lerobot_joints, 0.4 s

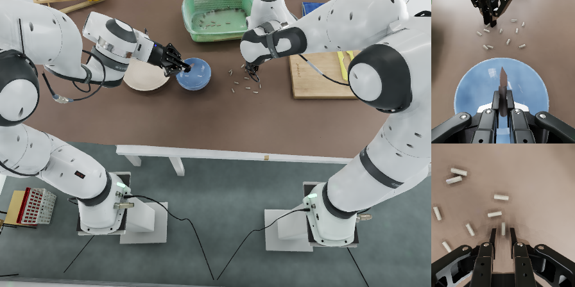R joints 24 13 6 -125 -2 139 -27, 478 -128 13, 0 0 -100, 87 -50 0, 20. L joints -29 -8 5 -148 -77 135 125, 417 127 88, 7 -76 -65, -100 -9 0, 11. Camera -199 -11 923, 37 2 -93, 5 -100 0
{"right_j1.pos": 23.6, "right_j2.pos": 13.3, "right_j3.pos": 5.7, "right_j4.pos": -125.1, "right_j5.pos": -2.4, "right_j6.pos": 138.6, "right_j7.pos": -27.4, "right_grip.pos": 23, "left_j1.pos": -29.4, "left_j2.pos": -7.9, "left_j3.pos": 5.0, "left_j4.pos": -147.6, "left_j5.pos": -76.6, "left_j6.pos": 135.0, "left_j7.pos": 124.5, "left_grip.pos": 12}

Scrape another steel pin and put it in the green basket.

{"right_j1.pos": 24.1, "right_j2.pos": 13.5, "right_j3.pos": 5.1, "right_j4.pos": -125.0, "right_j5.pos": -2.4, "right_j6.pos": 138.7, "right_j7.pos": -27.0, "right_grip.pos": 6, "left_j1.pos": -29.4, "left_j2.pos": -7.9, "left_j3.pos": 5.0, "left_j4.pos": -147.6, "left_j5.pos": -76.6, "left_j6.pos": 135.0, "left_j7.pos": 124.5, "left_grip.pos": 0}
